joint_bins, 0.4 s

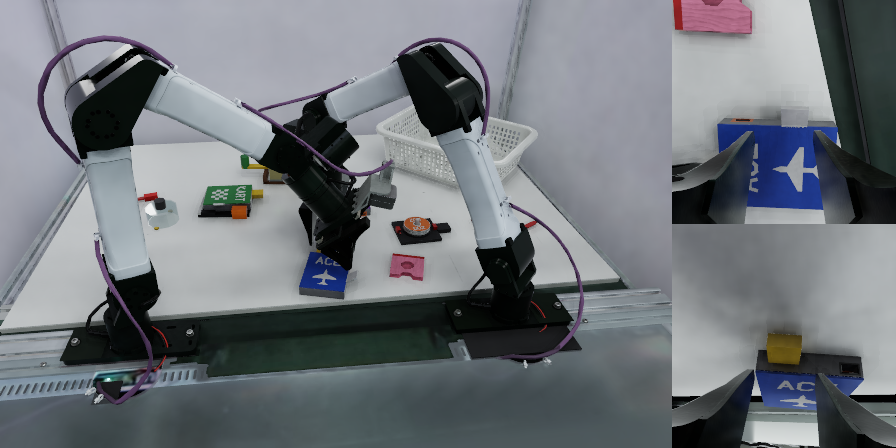R joints 46 121 90 -64 -8 60, 212 -14 35, -17 4 -98, -25 -97 0, 45. L joints -67 93 57 -19 20 30, 114 -54 69, -12 -62 -77, -98 21 -2, 46. Camera -575 52 607, 82 -9 -56, -11 -99 0

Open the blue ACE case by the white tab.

128 128 128 128 128 128 129 127 128 128 128 127 128 128
